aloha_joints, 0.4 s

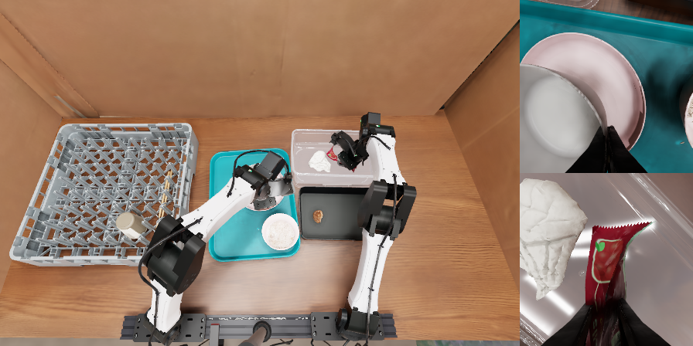R joints -11 147 131 -66 -14 -52, 529 -315 35, 19 21 -96, 67 -74 -3, 17. L joints -36 120 95 -48 -3 41, 381 -26 85, 25 -14 -96, -95 -23 -22, 4. Camera 54 -15 905, 45 0 -90, -1 -100 -1
[-0.632, 2.102, 1.660, -0.845, -0.053, 0.711, 0.04, -0.197, 2.568, 2.283, -1.157, -0.248, -0.909, 0.18]

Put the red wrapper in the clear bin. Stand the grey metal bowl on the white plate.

[-0.632, 2.102, 1.662, -0.846, -0.051, 0.712, 0.00, -0.210, 2.566, 2.311, -1.170, -0.253, -0.914, 0.14]
